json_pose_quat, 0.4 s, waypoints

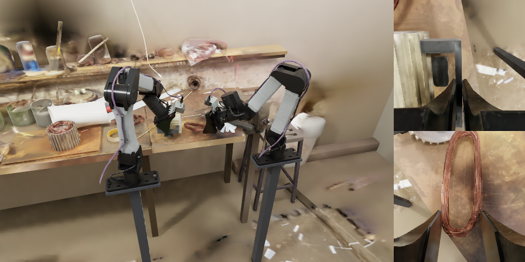R 235 -60 52, 56 68 -47, 77 -64 -1, 46. L 235 130 69, -12 -53 -84, -97 25 -2, 7. Camera -859 257 817, 80 -19 -57, -24 -97 0
{"right": {"position": [0.235, -0.060, 0.052], "rotation": [0.221, -0.778, -0.364, -0.463], "gripper": 0.046}, "left": {"position": [0.235, 0.130, 0.069], "rotation": [0.217, 0.586, -0.759, 0.182], "gripper": 0.007}}

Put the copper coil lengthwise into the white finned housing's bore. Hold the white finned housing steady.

{"right": {"position": [0.245, -0.043, 0.073], "rotation": [0.285, -0.714, -0.468, -0.435], "gripper": 0.001}, "left": {"position": [0.223, 0.130, 0.074], "rotation": [0.242, 0.573, -0.764, 0.171], "gripper": 0.000}}
